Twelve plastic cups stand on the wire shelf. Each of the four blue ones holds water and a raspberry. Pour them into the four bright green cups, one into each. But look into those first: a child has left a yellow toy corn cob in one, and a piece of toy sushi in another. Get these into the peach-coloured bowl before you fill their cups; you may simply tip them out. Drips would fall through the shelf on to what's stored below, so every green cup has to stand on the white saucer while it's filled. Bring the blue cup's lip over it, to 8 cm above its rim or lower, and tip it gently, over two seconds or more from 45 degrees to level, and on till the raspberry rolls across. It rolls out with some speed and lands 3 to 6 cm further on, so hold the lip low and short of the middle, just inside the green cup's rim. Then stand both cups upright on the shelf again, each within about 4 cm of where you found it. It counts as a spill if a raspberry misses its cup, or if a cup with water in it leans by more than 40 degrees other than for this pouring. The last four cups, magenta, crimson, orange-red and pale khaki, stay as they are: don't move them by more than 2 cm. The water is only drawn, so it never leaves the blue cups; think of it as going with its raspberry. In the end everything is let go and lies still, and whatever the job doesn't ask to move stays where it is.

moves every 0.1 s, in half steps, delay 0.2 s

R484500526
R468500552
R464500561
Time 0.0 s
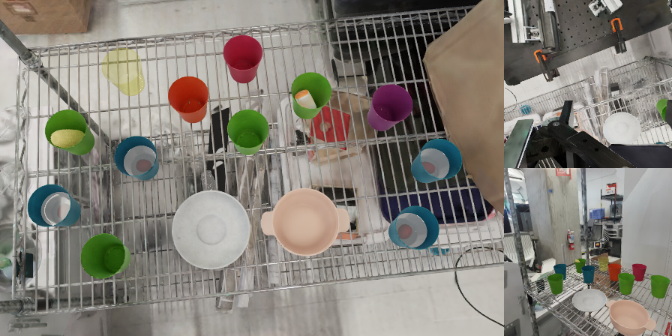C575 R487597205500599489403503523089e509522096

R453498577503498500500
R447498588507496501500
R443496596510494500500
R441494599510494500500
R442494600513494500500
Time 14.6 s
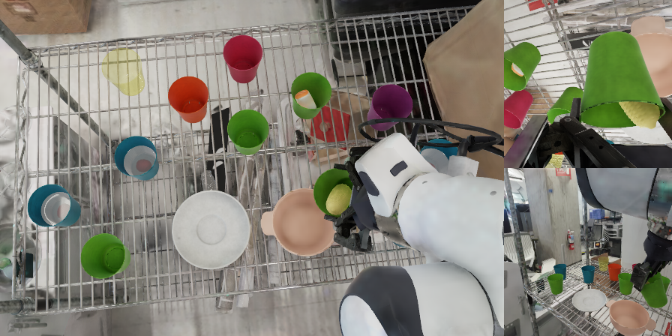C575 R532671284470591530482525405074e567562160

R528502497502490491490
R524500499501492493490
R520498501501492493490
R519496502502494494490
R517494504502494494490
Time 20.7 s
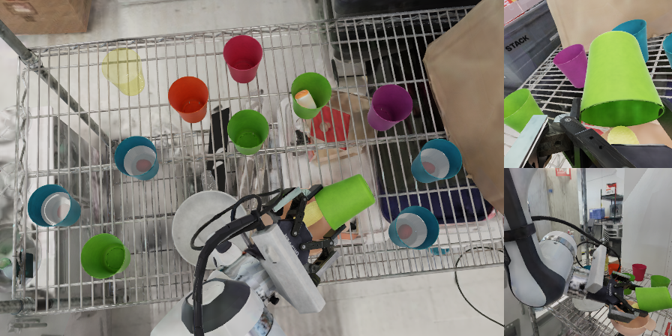C575 R535685282571530564552539424074e511560185

R551466523488500524490
R547468525482500535490
R539472521480500540490
R527478517476500545490
R518484512475500547490
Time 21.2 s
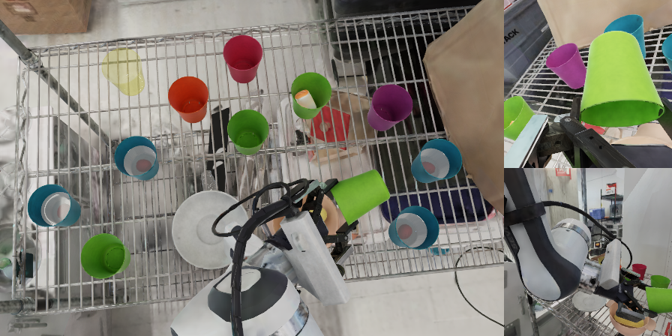C575 R542682285565545562545542421074e517555182

R505482509475500547490
R498478509477500548490
R491476508477498548490
R485476509478498549490
R482478509480498550490
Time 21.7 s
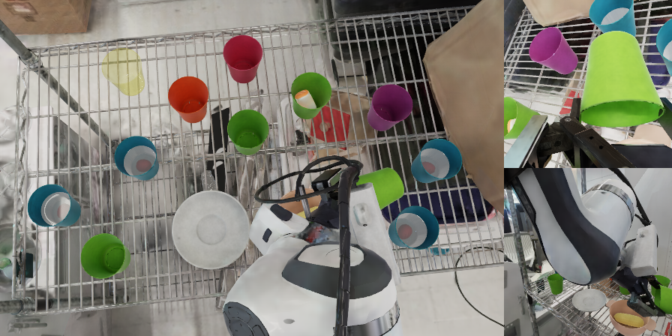C575 R545680284548571552531542415074e526550176

R481480508484500551490
R481480508487500551490
R482480503488500552490
R470472496491506549490
R459462493494514549490
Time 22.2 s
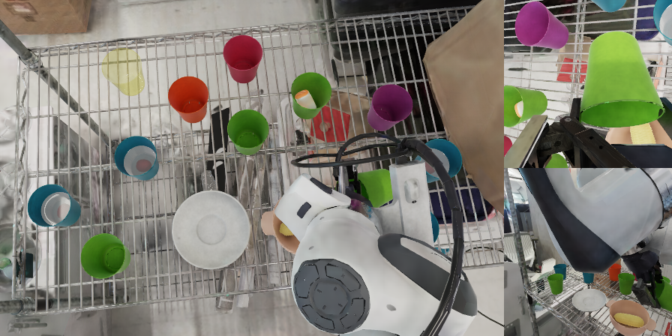C575 R542677285523588543515540410074e535548172

R438462491499520546490
R419464489500526544490
R409472483500528541490
R404474479500532541490
R405476477501534540490
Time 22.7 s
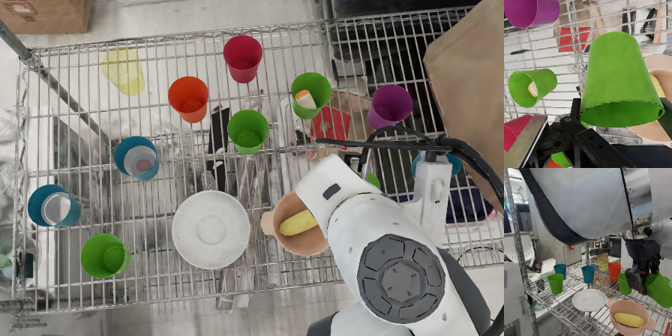C575 R531671284502591540491540409074e542547167

R408478477503536541490
R411480477501538540490
R412484478501538540490
R411486479501538540490
R410488481501538540490
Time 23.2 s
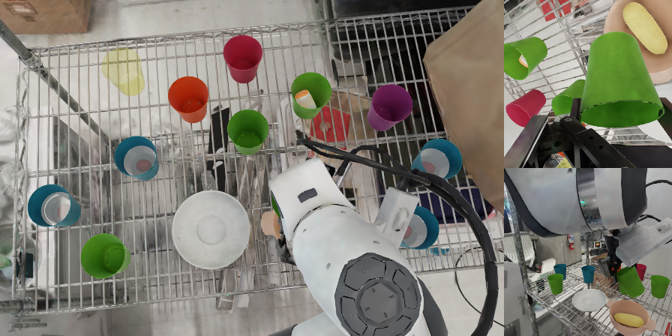C575 R513670281487589543462536415074e541546167

R409492483501538540490
R410498484500538538490
R416508486501538537490
R419516489501538537490
R447512493500528526490
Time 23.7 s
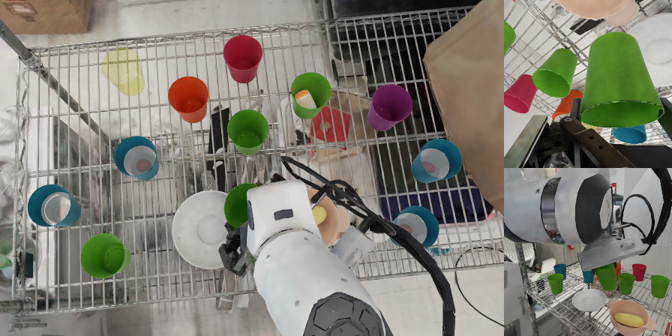C575 R495670278475584548436523426074e537546169

R456522498501526524490
R465528502501526524490
R469534503501524524490
R475530503500518516490
R482532506501514514490
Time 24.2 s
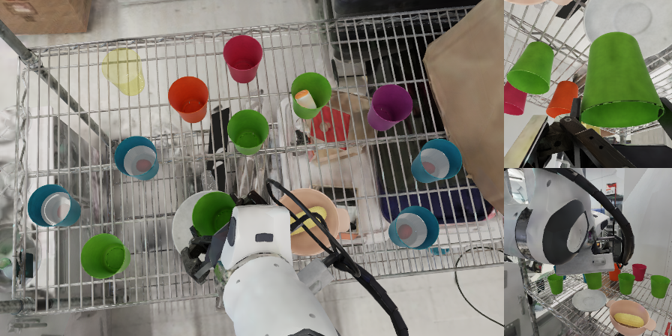C575 R485674276469579553422511439074e531548173

R491530508500514513490
R494528508500514513490
R495528509501512511490
R497528510501512508490
R494526511501510508490
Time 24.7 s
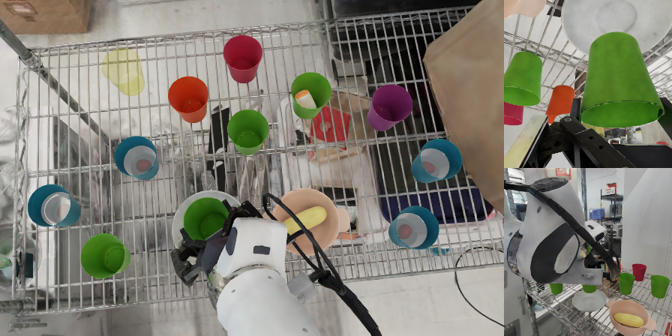C575 R482679275467576556417504445074e529552177

R494526511501510508490
R493522512501510508490
R497518513501508506490
R499514514500506503490
R500508516
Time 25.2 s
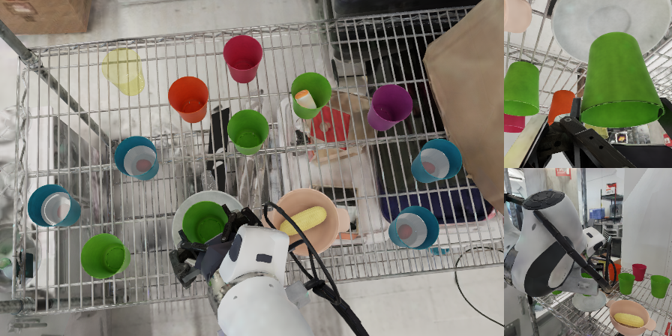C575 R481682274465574557414500449074e530555180

R502506517
R502504517
R502504517
R500504516
R498504512
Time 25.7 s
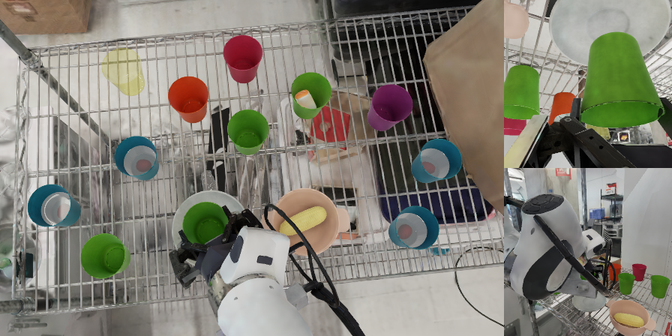C575 R481683275466574558413499450074e530556180

R499506507
R500504503
hold
hold
hold
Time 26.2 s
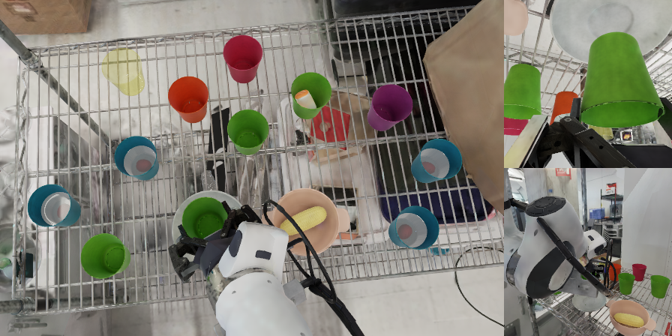C575 R481683277466574558413499451074e529557181

hold
R501528498
R501558496
R500564497
R497560500
R496542505
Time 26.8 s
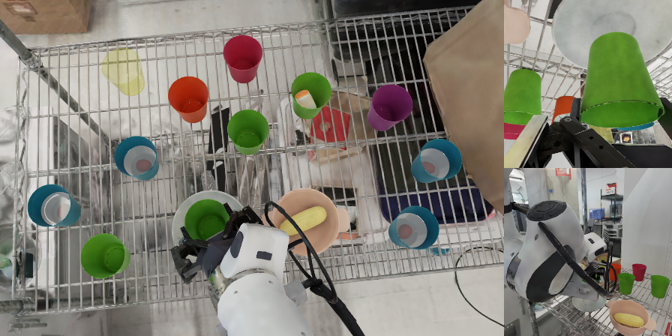C575 R482688276467575558413500450074e529560183

R497522507e511530514
R498508509e511518506
R496504505
R496504502
R497504500
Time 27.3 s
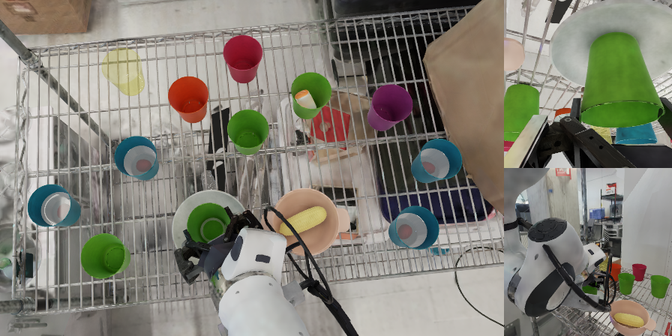C575 R481693276467574558413501450074e529565186

R497504500500498503515
R498504499500498503515
R498504499500500503515
R498502499500500503508
R497496500
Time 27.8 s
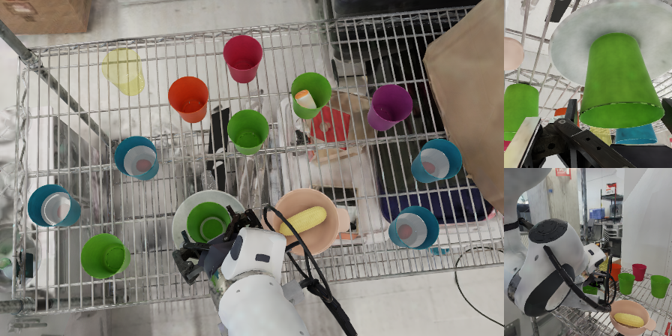C575 R481694276466574558413500450089e530565186

R496492502
R499492502
R500494500
R501496498
R501496498
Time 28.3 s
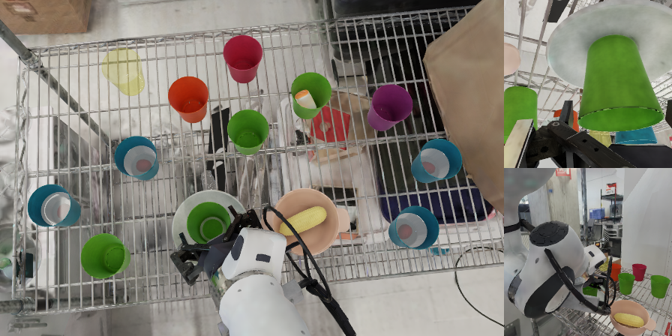C575 R481694276466574559413499450089e531566186

R500496497
R501470496497498497500
R501442496494496495500
R477434497488496493500
R454436493482494488500
R432454489477494487500
R416468486476496485500
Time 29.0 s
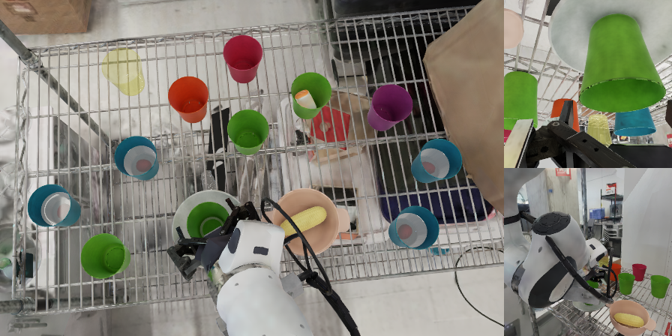C575 R479687279465574557415501447089e528562184

R409482488473498486500
R413490496474500484500
R419492504477502484500
R421494508477502484500
R422494511477502484500
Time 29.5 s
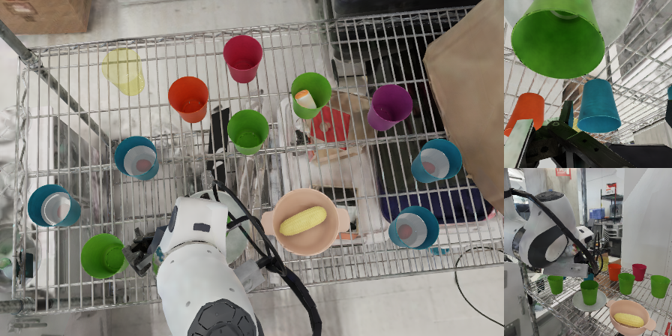C575 R461684278468583545419501442089e515554181

R422494511479500485500
R420494513479500485500
R419496511479502485500
R417498513479502485500
R413502512479502485500
